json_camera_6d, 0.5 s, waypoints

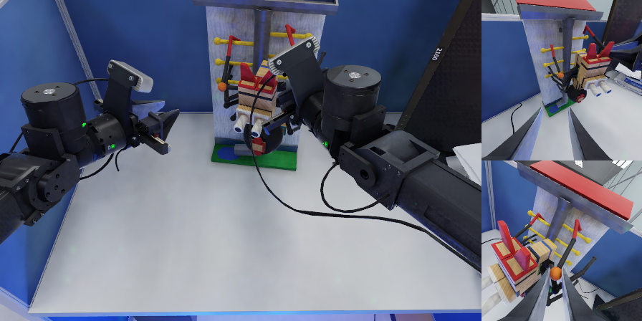R 94 -137 571, -24 -61 76, 87 -47 -10, 18. L -128 -87 565, 62 -43 66, 77 48 -41, 36. Camera 703, 1 -65 -76
{"right": {"position": [0.094, -0.137, 0.571], "rotation": [-0.420, -0.636, -0.648, 0.875, -0.474, -0.101], "gripper": 0.018}, "left": {"position": [-0.128, -0.087, 0.565], "rotation": [0.143, -0.761, -0.632, 0.774, 0.484, -0.408], "gripper": 0.036}}

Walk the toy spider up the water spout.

{"right": {"position": [0.111, -0.152, 0.575], "rotation": [-0.413, -0.612, -0.674, 0.838, -0.546, -0.017], "gripper": 0.011}, "left": {"position": [-0.128, -0.087, 0.565], "rotation": [0.143, -0.761, -0.633, 0.773, 0.485, -0.408], "gripper": 0.036}}
